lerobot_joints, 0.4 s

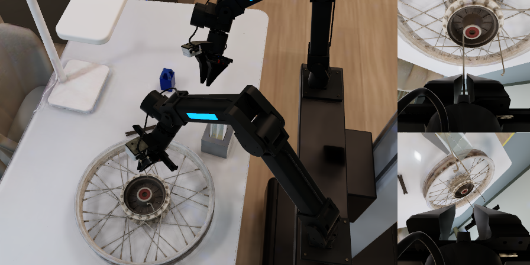R joints -3 99 62 -41 -45 -32, 339 -148 282, 17 71 -69, -60 62 50, 26. L joints -28 132 97 -38 -41 -73, 479 125 215, 47 50 -73, -75 66 -4, 2. Camera 246 607 1218, 8 -52 -85, -99 -15 0
{"right_j1.pos": -3.2, "right_j2.pos": 99.1, "right_j3.pos": 62.4, "right_j4.pos": -41.0, "right_j5.pos": -44.5, "right_j6.pos": -32.5, "right_grip.pos": 31, "left_j1.pos": -28.4, "left_j2.pos": 132.5, "left_j3.pos": 96.5, "left_j4.pos": -37.9, "left_j5.pos": -41.1, "left_j6.pos": -72.9, "left_grip.pos": 2}

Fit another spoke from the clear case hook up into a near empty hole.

{"right_j1.pos": -9.3, "right_j2.pos": 105.5, "right_j3.pos": 62.5, "right_j4.pos": -50.4, "right_j5.pos": -50.0, "right_j6.pos": -74.2, "right_grip.pos": 31, "left_j1.pos": -28.8, "left_j2.pos": 138.2, "left_j3.pos": 99.1, "left_j4.pos": -37.4, "left_j5.pos": -45.8, "left_j6.pos": -72.8, "left_grip.pos": 0}
